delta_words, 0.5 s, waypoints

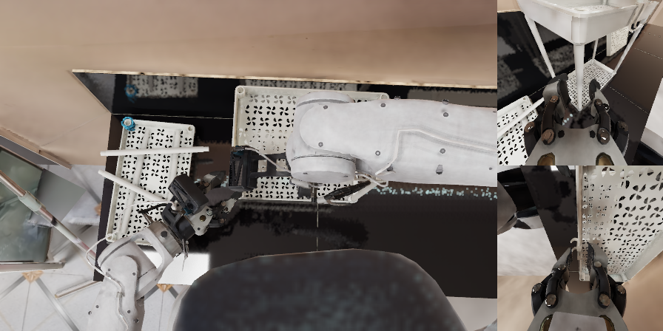R 92 771 143, -1 100 0, 5 0 100, 27. L -36 878 141, 73 17 66, 67 -6 -74, 35. Camera 1064, 0 98 20, 100 0 0

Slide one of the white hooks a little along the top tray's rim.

R right 1 down 20 tipright 1 close 6 L right 15 down 4 away 12 cw 1 tipleft 1 close 35
